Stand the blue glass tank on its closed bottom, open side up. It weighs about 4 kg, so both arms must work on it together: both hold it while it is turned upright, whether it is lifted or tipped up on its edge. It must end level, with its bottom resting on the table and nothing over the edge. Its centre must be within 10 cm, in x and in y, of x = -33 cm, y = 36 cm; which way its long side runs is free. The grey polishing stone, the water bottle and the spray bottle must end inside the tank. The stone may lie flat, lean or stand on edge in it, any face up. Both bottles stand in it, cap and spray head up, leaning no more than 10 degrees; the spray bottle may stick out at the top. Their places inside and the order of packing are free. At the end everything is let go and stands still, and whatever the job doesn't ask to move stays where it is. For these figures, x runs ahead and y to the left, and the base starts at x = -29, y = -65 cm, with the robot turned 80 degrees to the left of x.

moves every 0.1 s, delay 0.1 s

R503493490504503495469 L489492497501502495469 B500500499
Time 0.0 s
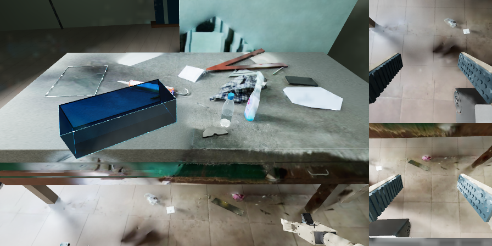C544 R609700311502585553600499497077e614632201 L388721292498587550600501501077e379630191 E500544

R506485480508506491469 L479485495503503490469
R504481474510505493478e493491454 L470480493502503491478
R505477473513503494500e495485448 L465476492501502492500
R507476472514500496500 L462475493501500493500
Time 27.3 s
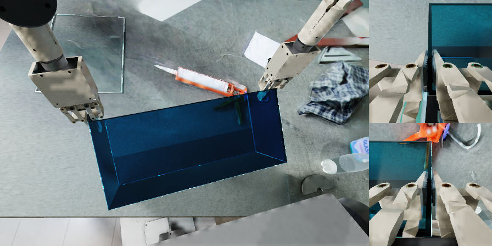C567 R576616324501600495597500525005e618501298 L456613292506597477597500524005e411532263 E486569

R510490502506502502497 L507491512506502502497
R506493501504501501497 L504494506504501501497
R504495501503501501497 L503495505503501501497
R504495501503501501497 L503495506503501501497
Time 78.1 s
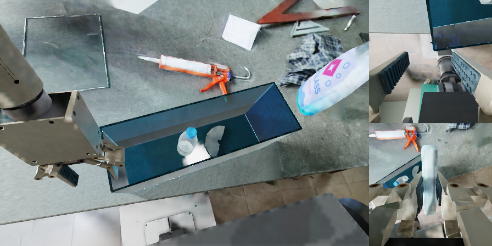C567 R578527303502599512598500482015e614473248 L467589255505596472598501518062e406511253 E486569

hold
hold
R497503501e499500499
R489513502e494500499
R481527503499502499490e487499500
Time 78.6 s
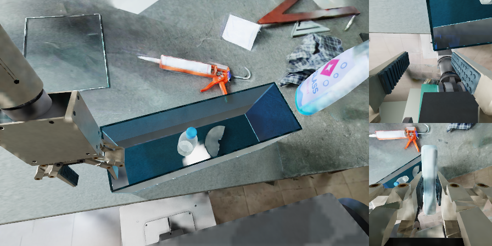C567 R576529303502599512598500482015e611473248 L467589256505596472598501518062e406511253 E486569

R476540503498505498490e479500501
R473551502498507498490e474501501
R474559499497509499490e471502501
R479564495497513500490e469503500
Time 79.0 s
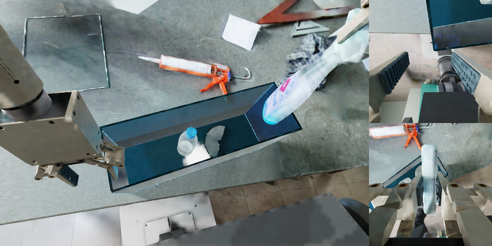C567 R564551304505600509596498471015e601473248 L467589256505596472598501518062e406511253 E486569

R486567494497517500490e468505500
R494566493498520500490e467507500
R502561494500522499490e469507499
R509554496502522499490e472508499
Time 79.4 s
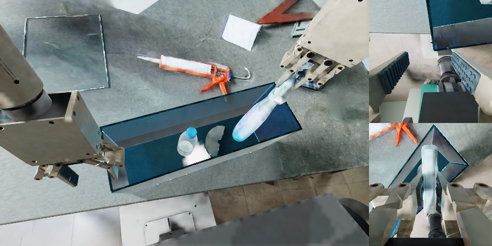C567 R560580302506600505583498444015e588476248 L467589256505596472598500518062e406511253 E486569

R515545498503522499490e476508499
R518535499503519498490e480507499
R516524499503514498490e485506499
R510513500502509499490e492503499
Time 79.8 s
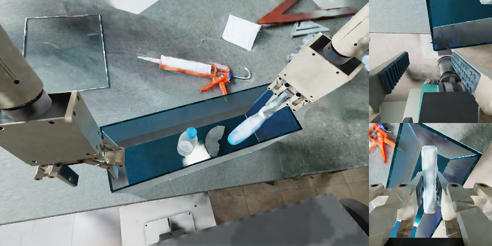C567 R567596302510599508563500422015e579478247 L467589256505596472598500518062e406511253 E486569

R503504500500503500490e497501500
hold
hold
hold
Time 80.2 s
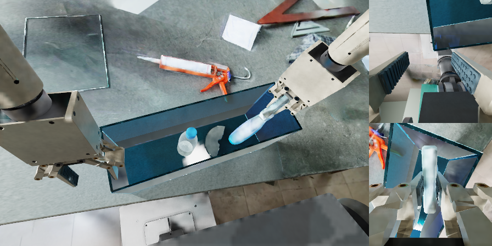C567 R567598302510599508561500421015e578479247 L467589256505596472598500518062e406511253 E486569

hold
R500501500
R500502500
hold
R500501500
R500502500
hold
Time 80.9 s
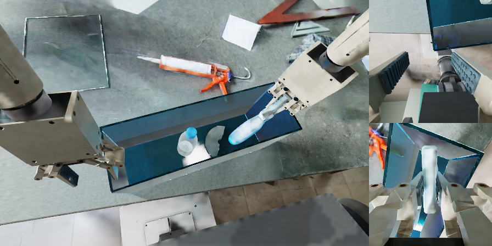C567 R567598302510599508561500421015e578479248 L467589256505596472598500518062e406511253 E486569

R500502500
R500502500
R500500500
hold
